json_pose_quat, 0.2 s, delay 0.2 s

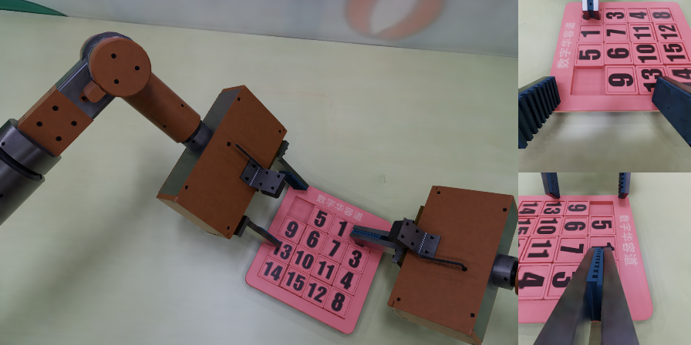R 360 -106 26, 37 68 -63, 88 -47 1, 0. L 396 -1 26, -32 -63 -71, -89 45 0, 79. Camera 242 41 556, 37 -2 -93, -1 -100 1
{"right": {"position": [0.360, -0.106, 0.026], "rotation": [0.218, -0.773, -0.467, -0.371], "gripper": 0.000}, "left": {"position": [0.396, -0.001, 0.026], "rotation": [0.323, 0.483, -0.789, 0.199], "gripper": 0.079}}

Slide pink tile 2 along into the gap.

{"right": {"position": [0.372, -0.083, 0.026], "rotation": [0.214, -0.775, -0.469, -0.366]}, "left": {"rotation": [0.322, 0.483, -0.790, 0.198]}}
